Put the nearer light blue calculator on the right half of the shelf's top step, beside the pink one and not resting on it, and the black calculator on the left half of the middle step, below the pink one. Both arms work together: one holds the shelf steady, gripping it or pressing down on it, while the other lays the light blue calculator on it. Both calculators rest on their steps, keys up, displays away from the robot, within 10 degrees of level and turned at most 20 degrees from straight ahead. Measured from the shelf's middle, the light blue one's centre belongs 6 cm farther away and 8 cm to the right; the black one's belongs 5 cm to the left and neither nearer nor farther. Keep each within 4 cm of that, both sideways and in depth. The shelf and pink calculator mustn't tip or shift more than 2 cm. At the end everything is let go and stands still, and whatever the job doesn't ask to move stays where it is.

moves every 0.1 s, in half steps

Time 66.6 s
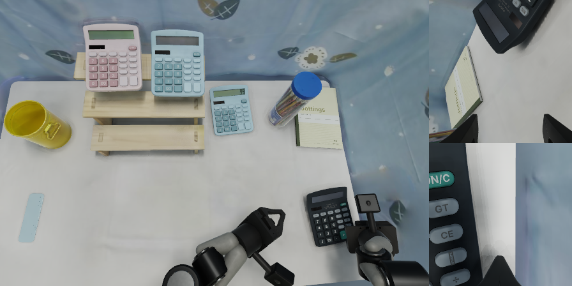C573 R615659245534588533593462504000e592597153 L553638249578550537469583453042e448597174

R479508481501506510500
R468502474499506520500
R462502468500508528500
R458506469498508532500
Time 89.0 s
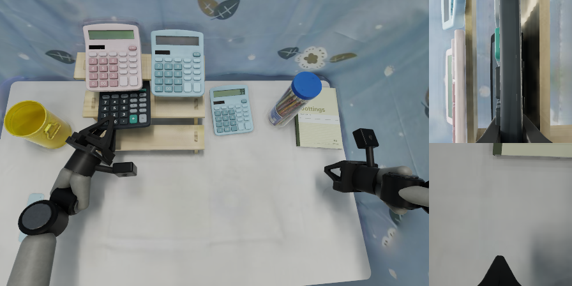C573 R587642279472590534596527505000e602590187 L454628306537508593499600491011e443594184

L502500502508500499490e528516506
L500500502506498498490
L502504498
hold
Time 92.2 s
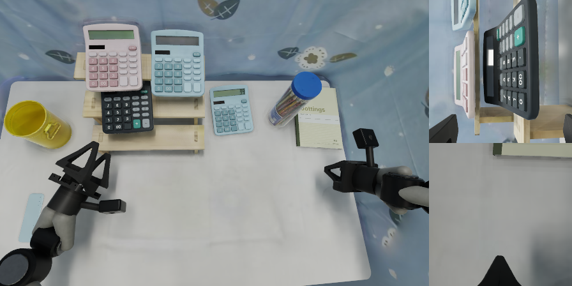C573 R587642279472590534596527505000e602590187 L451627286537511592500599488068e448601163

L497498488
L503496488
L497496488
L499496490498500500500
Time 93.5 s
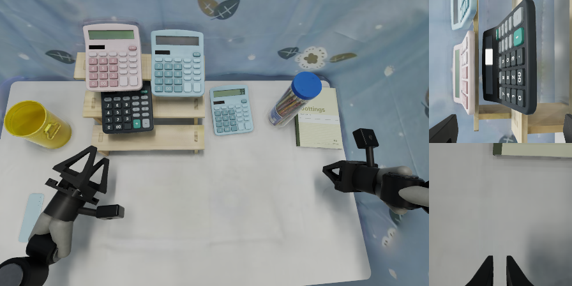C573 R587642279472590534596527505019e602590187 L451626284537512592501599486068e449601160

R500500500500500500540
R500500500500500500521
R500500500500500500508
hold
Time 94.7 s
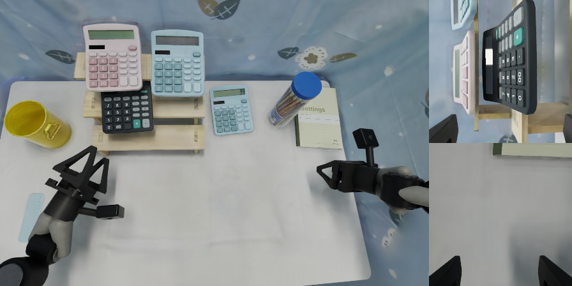C573 R587642279472590534596527505049e602590187 L451626284537512592501599486068e449601160

hold
hold
hold
hold
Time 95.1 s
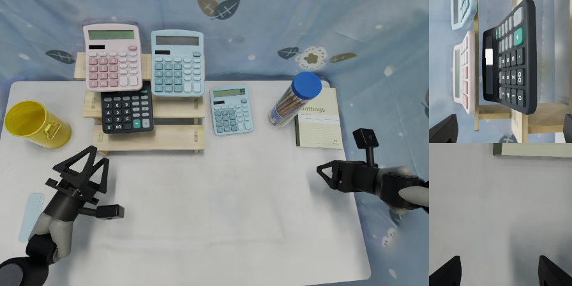C573 R587642279472590534596527505049e602590187 L451626284537512592501599486068e449601160

done
